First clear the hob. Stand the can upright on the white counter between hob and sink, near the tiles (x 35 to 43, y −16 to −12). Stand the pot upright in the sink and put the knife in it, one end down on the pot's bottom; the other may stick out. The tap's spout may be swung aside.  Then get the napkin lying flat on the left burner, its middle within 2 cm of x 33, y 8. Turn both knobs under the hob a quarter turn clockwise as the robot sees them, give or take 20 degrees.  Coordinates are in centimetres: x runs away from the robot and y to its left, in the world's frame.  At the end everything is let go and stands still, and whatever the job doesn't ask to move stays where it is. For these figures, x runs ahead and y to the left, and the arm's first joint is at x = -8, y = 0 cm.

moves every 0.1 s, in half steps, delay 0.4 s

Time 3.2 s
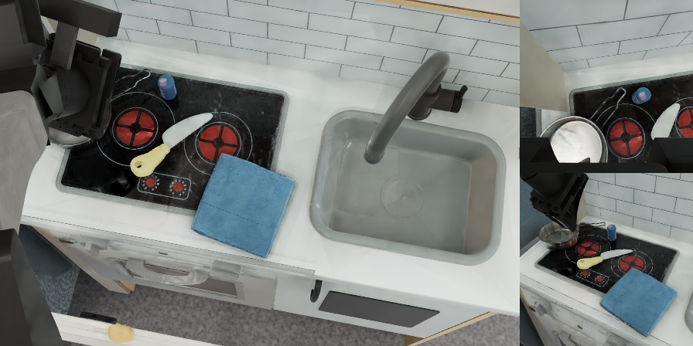C571 R449698340520583552594499466031

R499506496
R500506494
R502506494
R502506494
R502506494
R502506494
R502504494
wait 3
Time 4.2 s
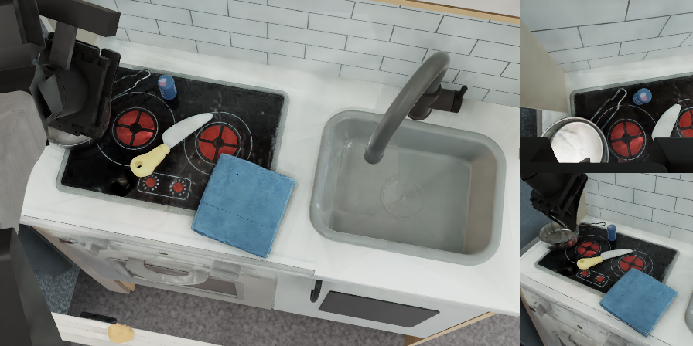C571 R449699340520583553594499466031

hold
R501514503
R501530504
R502528507
R502530507
R502524511
R501520515
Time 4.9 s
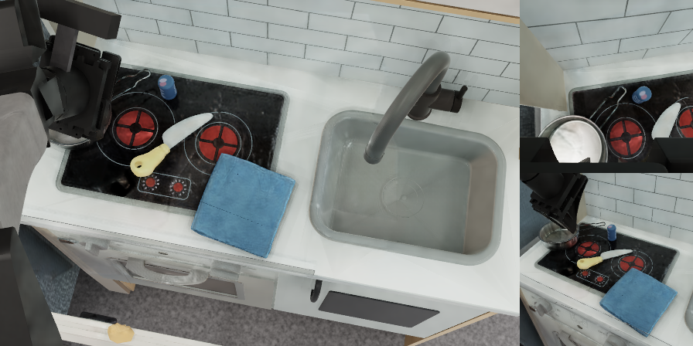C571 R449700340520583552594499466031

R502514513
R501514511
R501512509
R501516509
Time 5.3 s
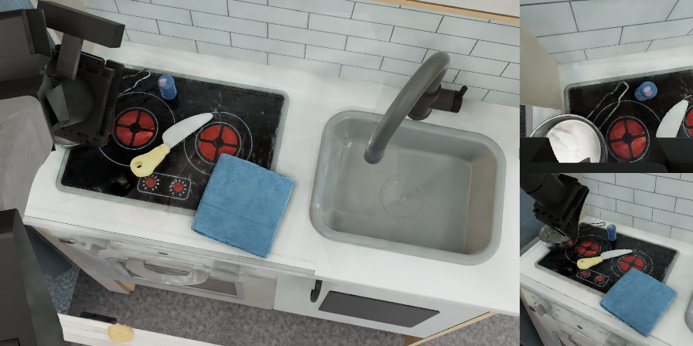C571 R449705340520584551594498466031

R504518508
R503520510
R502512507
R502506507
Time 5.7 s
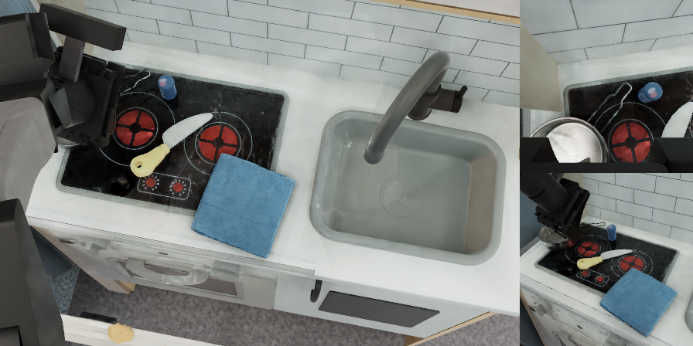C571 R449707341520583552594499466031

R502500507
R502498507
R502500505
R502500505
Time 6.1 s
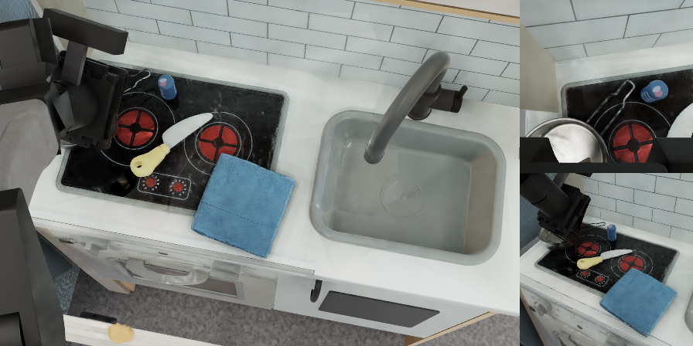C571 R449710341520583551594499466031

R502500505
hold
hold
R501500503500500500469
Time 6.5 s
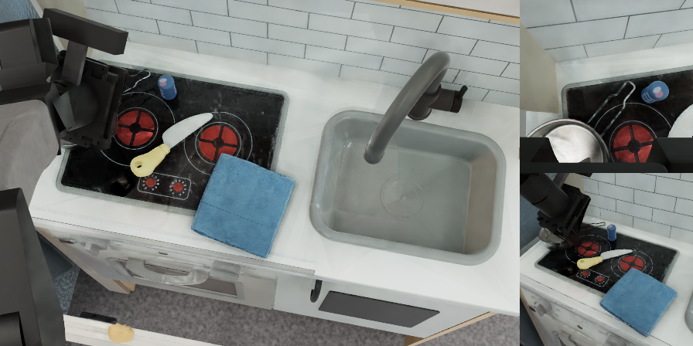C571 R448710341520583552594499466031

R499498502500500500469
R499498502499500502483
hold
hold
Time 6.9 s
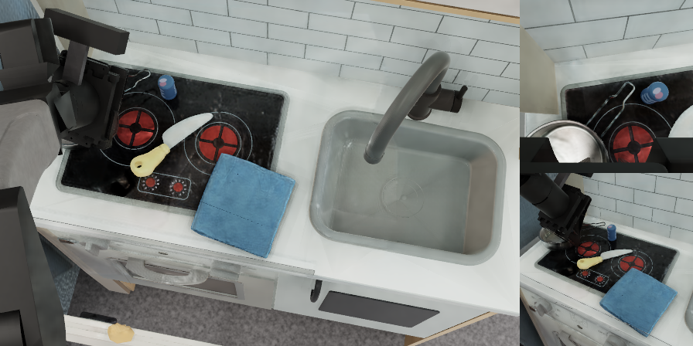C571 R449710342520583552594499466017

hold
hold
hold
hold
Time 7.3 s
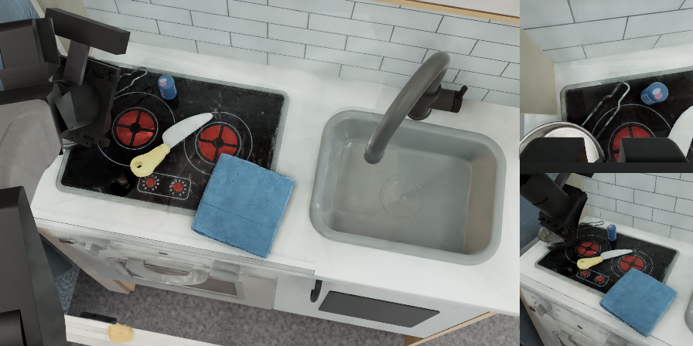C571 R449710342520583552594499465004

hold
R505474498
R511452493
R534448476
R552446461503498499497
R566444451504496499497
R569450441504494499497
R566462438502492501497
R562470437502490501497
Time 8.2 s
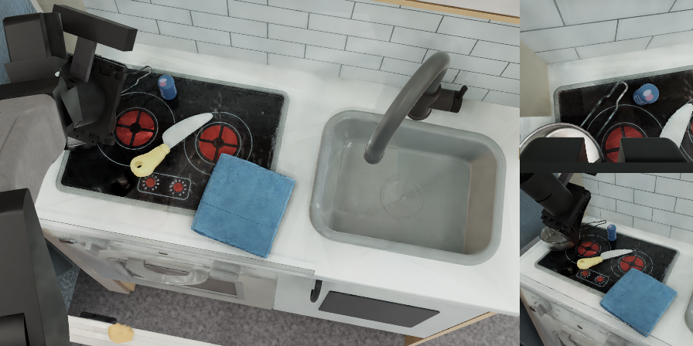C571 R454708340521584550593498464004

R560472436502488501497
R559472440502488501497
R558470442504488501497
R556472441502488501497
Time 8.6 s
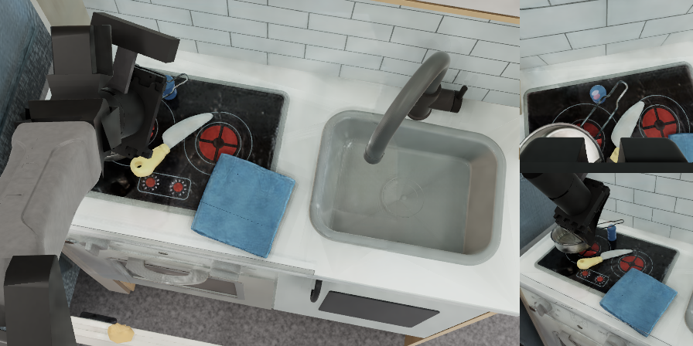C571 R465703334521583551593498463004

R555474439502486501497
R553476438500486500497
R551480437502486501497
R551482437500486500497
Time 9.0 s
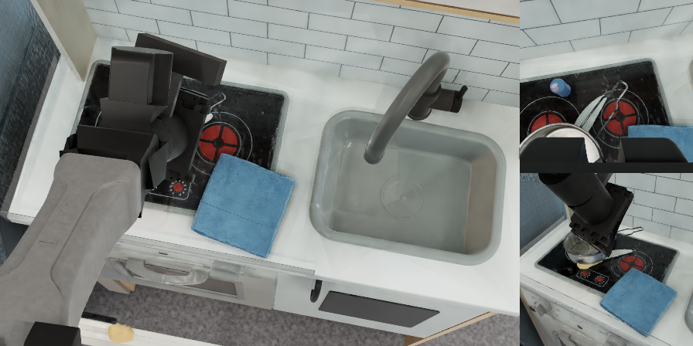C571 R479699325521583551593499464004

R551484437500486500497
R551484439500484500497
R550484441502484501497
R549482445502484501497
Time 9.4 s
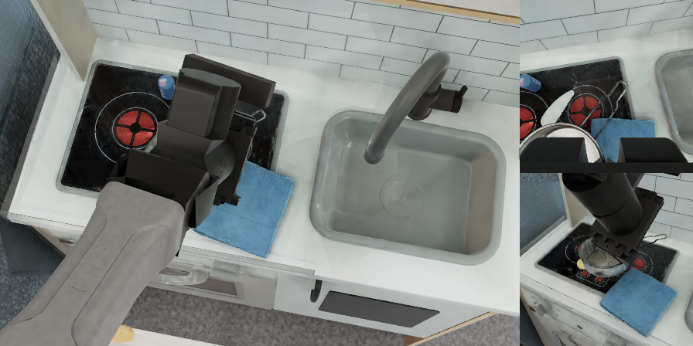C571 R492696318520583552594500465004

R549480449503484499497
R551478456504484499497
R559476465505484498497
R565474472508484496497
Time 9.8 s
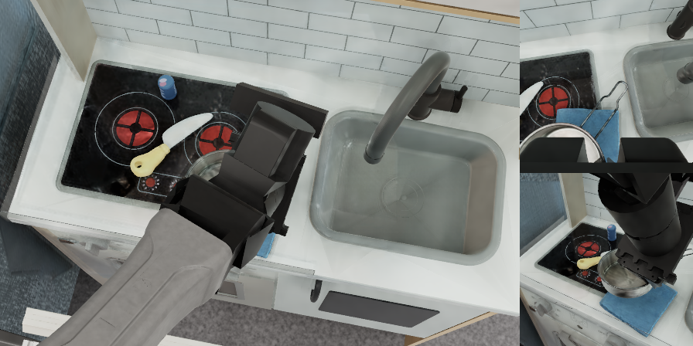C571 R504696309518584551594500466004

R568484475505484498497
R564496474503484499497
R564506480502484501497
R565508484502484501497
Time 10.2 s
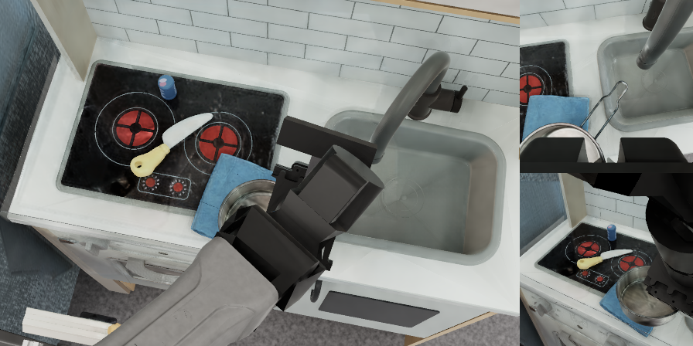C571 R514694301517584551595501467004

R568510498503484499497
R569512507503486499497
R567514525503486499497
R564516535503488499497
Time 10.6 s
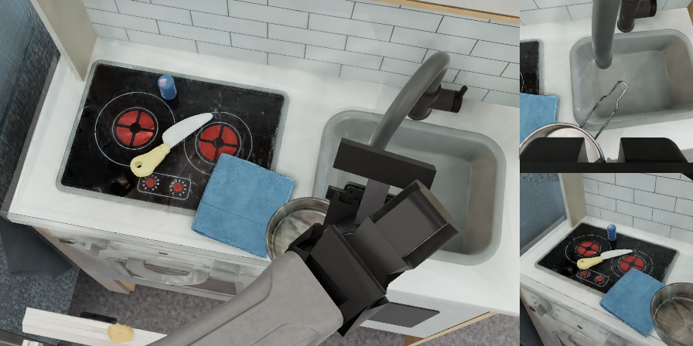C571 R527695296516584552595501470004

R557514549504490499497
R550514558504492499497
R542512568503492499497
R538512574503492499497
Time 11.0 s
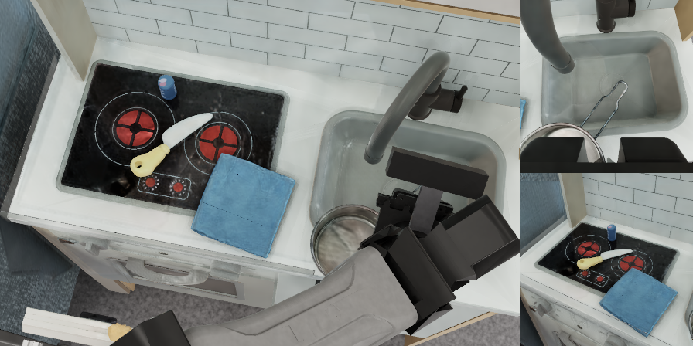C571 R542700298513584553597501475004

R527510575502492501497
R518510570502494501497
R515510560
R515512554
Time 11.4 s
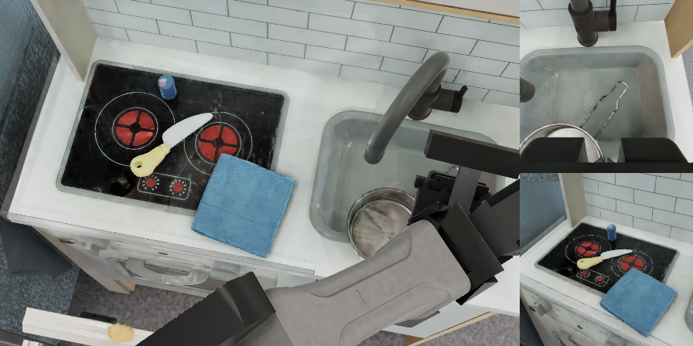C571 R552704306512583554597501477004

R520518539499500504497
R521524524
R509538511498498506497
R499550504
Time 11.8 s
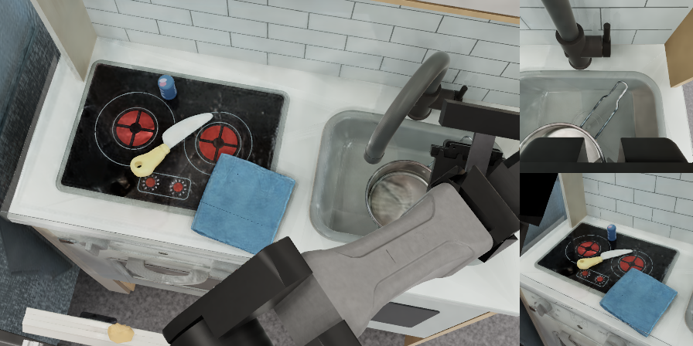C571 R557706315511582555598500480004

R490558503
R494556506
R497544508
R495542507
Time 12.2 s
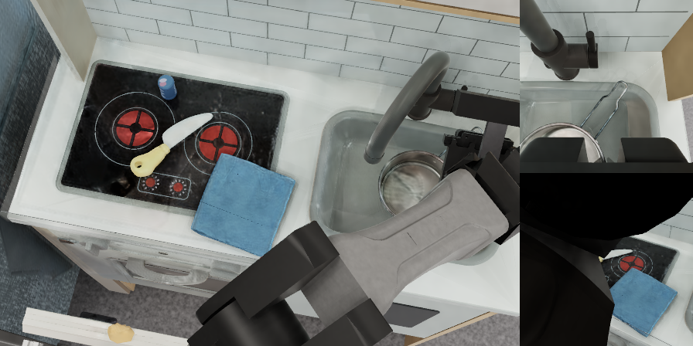C571 R561711318510583555598501481004

R495538507
R494540506
R492540504
R489536501
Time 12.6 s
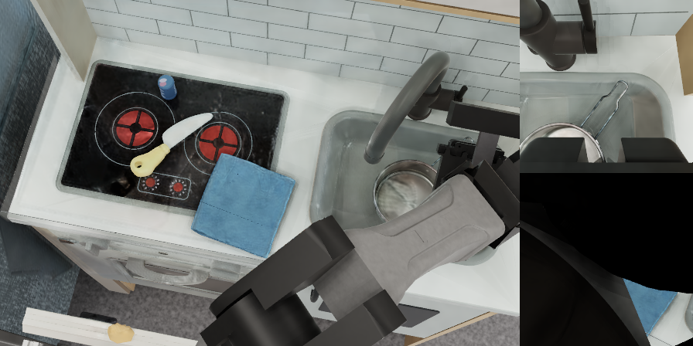C571 R561718318508584554598502481004

R486538497
R486540497
R484544497
R485546495
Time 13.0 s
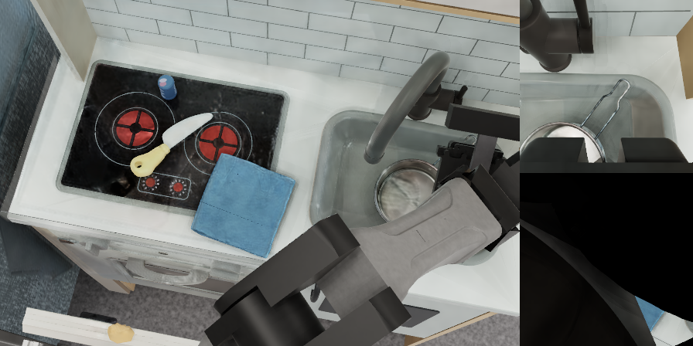C571 R562721319510583556598501481004

R483540494
R483534494
R482530492
R482530492
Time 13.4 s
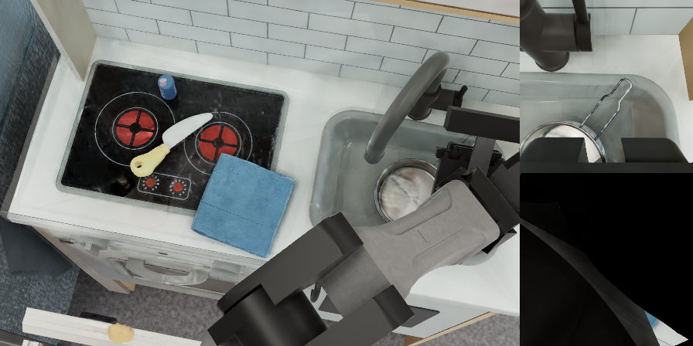C571 R562723320510582557598501482004

R482530492
R482530492
R482528492494500504497
R484524492494500504497
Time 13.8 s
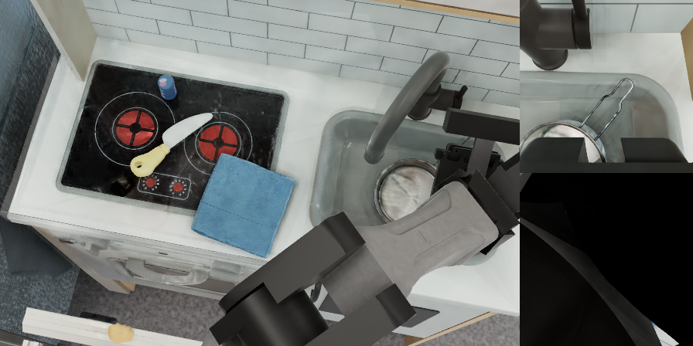C571 R562723320510582557598500482004

R484520490494500504497
R484520490494500504497
R482512485490508505497
R481504481487514506497
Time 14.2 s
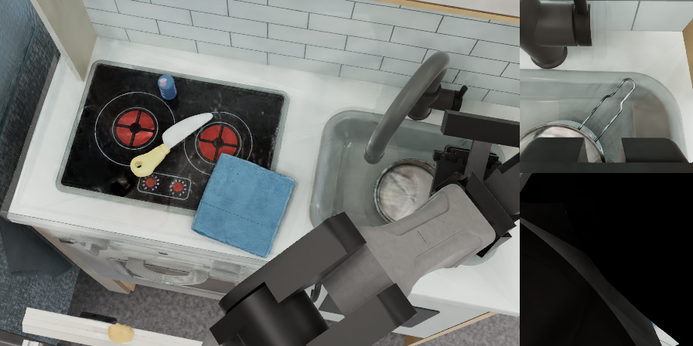C571 R562725320511581557598500482004

R479500476480520508497
R478498473475522510497
R476500471469522510497
R476500473464520513497
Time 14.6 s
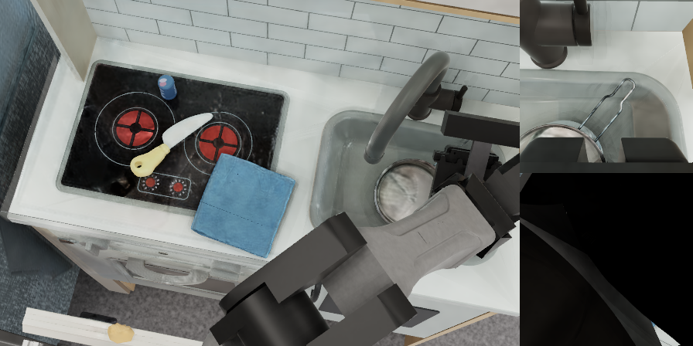C571 R562725320511581558598500481004

R476504473462516512497
R482504479464512511497
R487506483469510510496
R489508483471508509497
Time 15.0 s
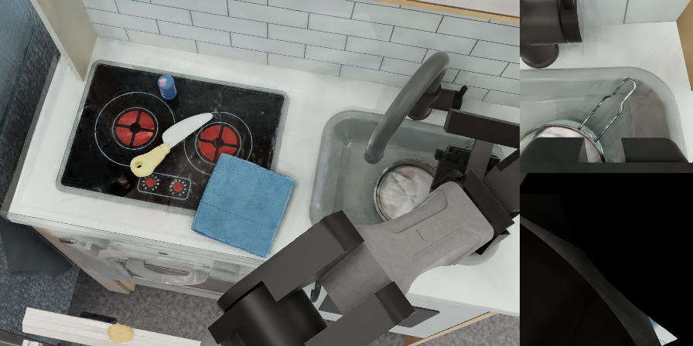C571 R561725318513586550597501474004

R488506485477506507497
R489502488482506504497
R489498490486504504497
R493494491489504502497
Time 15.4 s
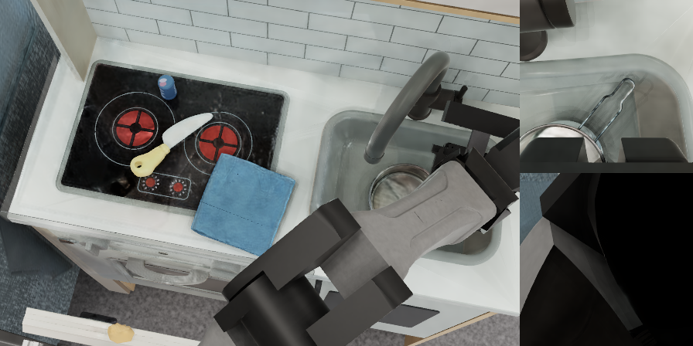C571 R560727317510592539596502471004

R493494491490504503497
R492496493490504503497
R493496495493504502497
R495496496
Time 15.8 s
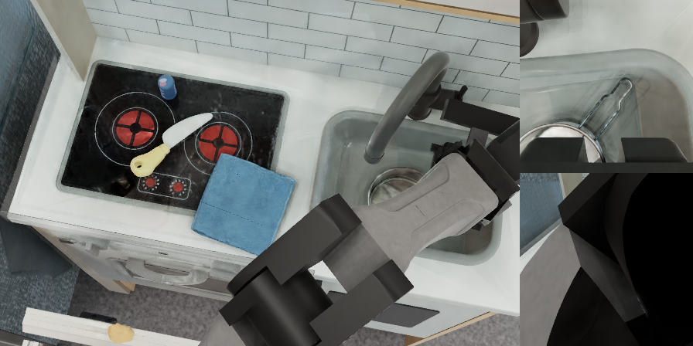C571 R559728316510593535595501470004

R498496499
hold
R501496503
R505496504
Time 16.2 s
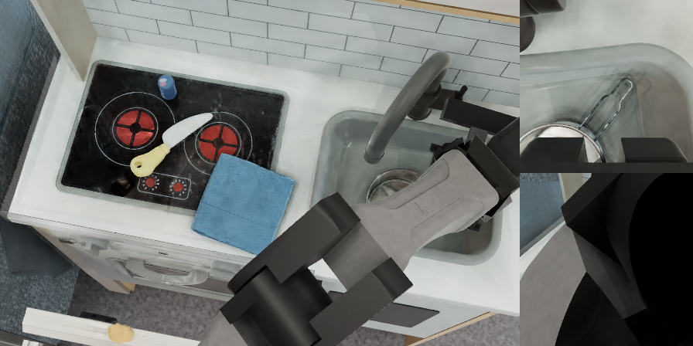C571 R559728315509594531595501468004

R504496506
R504496506
R504496506
R504496506
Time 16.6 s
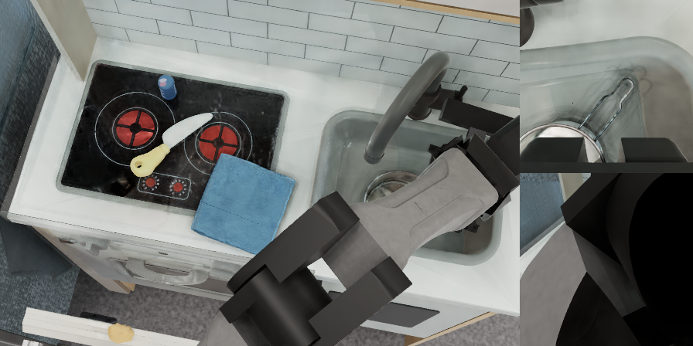C571 R558728315509595530595501468004

R504496506
R505496504
R505496504
R505496504
R505496504
R505496504
R505496504
R505496504
R505496504
R505498504
R505496504503500499524
R505496504503500499524
R505498504501500498520
R503498503
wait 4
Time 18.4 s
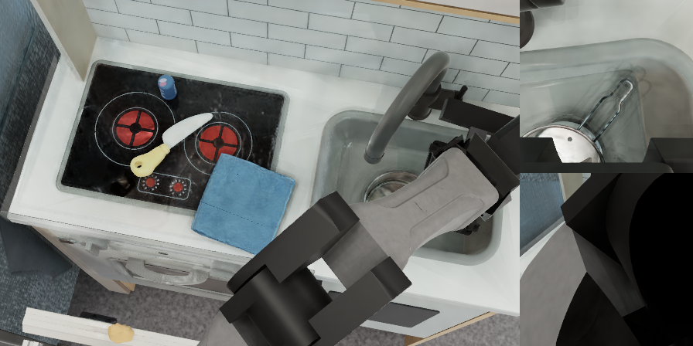C571 R558727315509595530595501468027

R498474493
R498448487
R489426477502500501500
R482402466
R468390453504498499500
R453390441507496498500
R441404431508494501500
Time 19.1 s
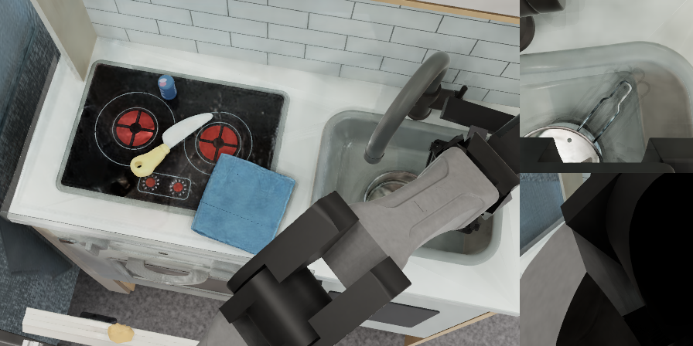C571 R558727315509595530595501468027

R439422430509494503500
R435432444512494502500
R428436456512492502500
R419440476515492499500
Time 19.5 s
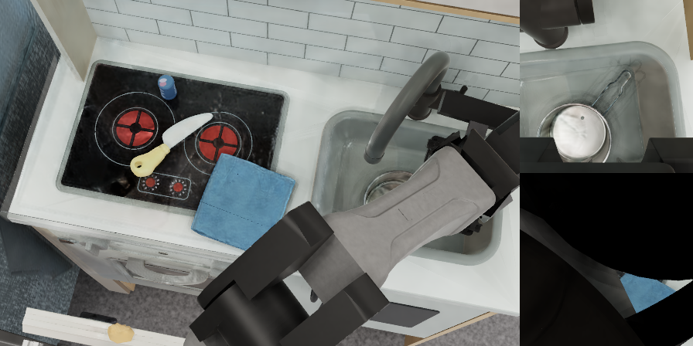C571 R554715311511594532595499469027

R418442493518492498500
R413448506520492498505
R408456521520490498505
R407464531522492499505
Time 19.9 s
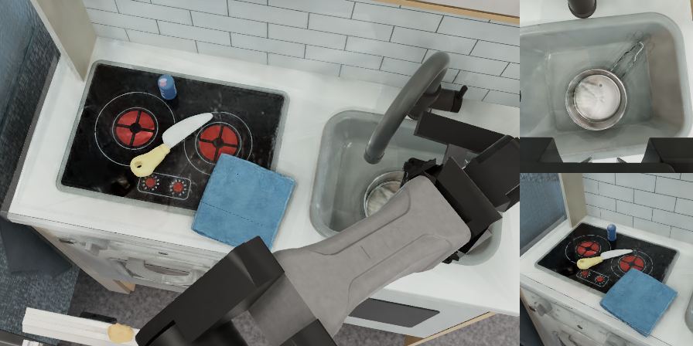C571 R545706301509594533595501470027

R406468533521494501500
R409472536521496501500
R412474539521498501500
R412478541523498500500
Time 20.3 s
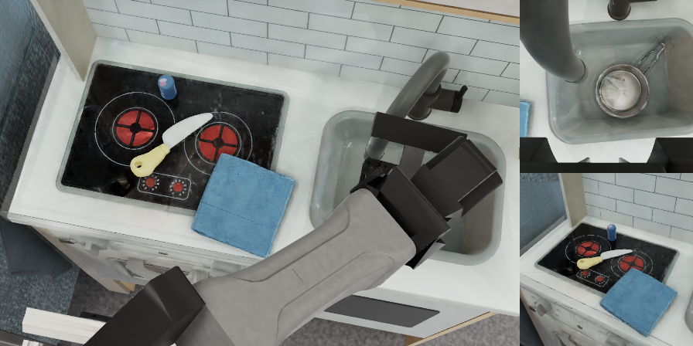C571 R533701301510592538597501475032

R412480539523498502500
R416480541523498502505
R420480542523498500505
R422480543523498500500
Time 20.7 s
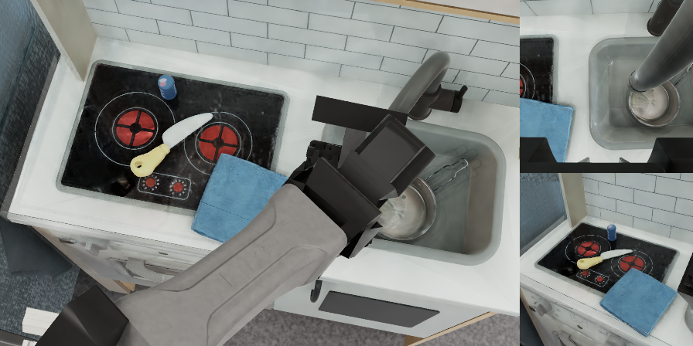C571 R517698308509589546598501480032

R422482543523498500500
R426482542522500499500
R430484543522500497500
R434486545522500497505
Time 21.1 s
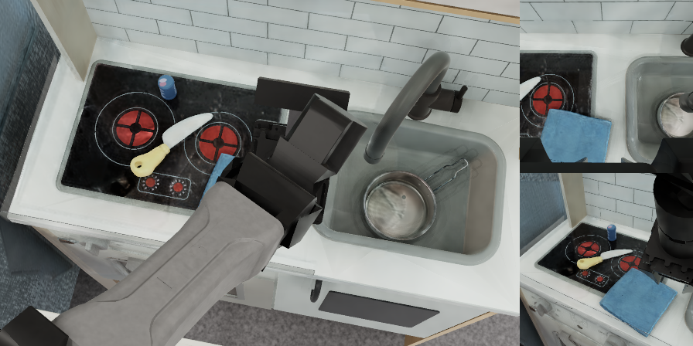C571 R506697315507585552599502484037

R436486545524502498505
R441486549524502498500
R442486552526500498500
R445486555527500497500
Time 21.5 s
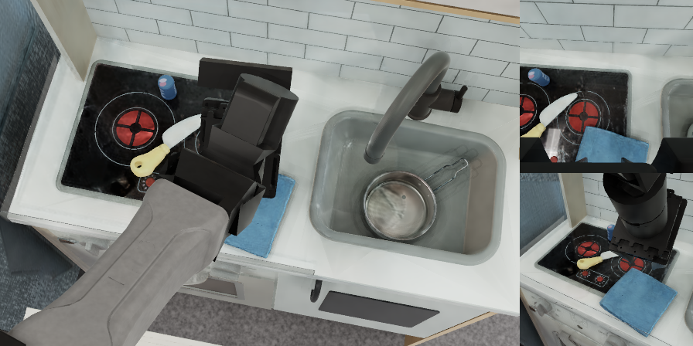C571 R491696324504579561600502491039

R447494554524500498500
R465502532517502500500
R471512528513502500500
R476518521510502501500
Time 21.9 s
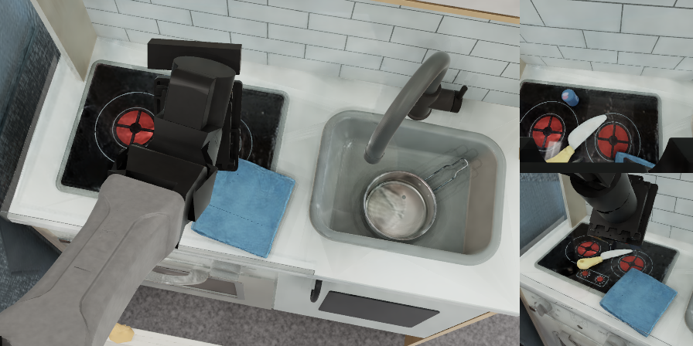C571 R480695334502572570600502495042

R471522522508500501500
R473520512
R483524507504500501500
R492526506
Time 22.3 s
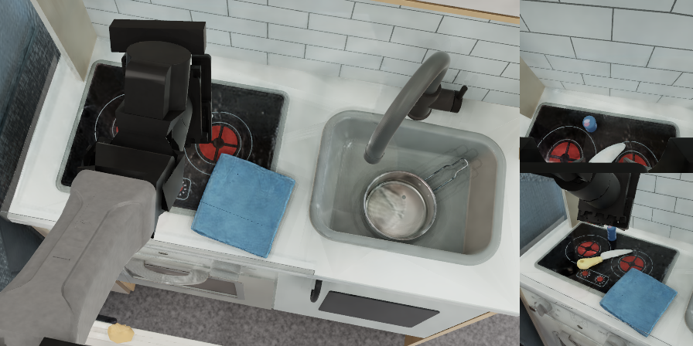C571 R474693342502564577600500497042

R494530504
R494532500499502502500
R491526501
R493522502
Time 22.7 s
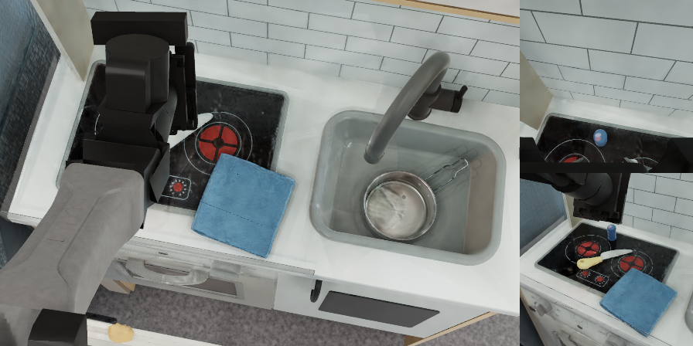C571 R471693346500560580600500500042

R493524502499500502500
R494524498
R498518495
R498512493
